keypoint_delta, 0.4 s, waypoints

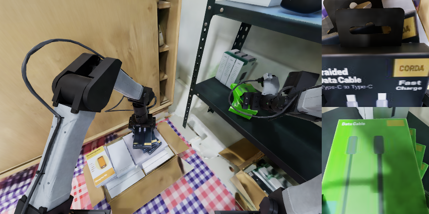R 392 389 422, 1 59 81, 100 1 -2, 90. L -94 578 394, 0 100 -1, 100 0 3, 83. Camera 863, 0 72 70, 100 0 0

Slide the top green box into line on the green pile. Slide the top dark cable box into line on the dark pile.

R478489508559493517520493482 L495493505492499511518501476
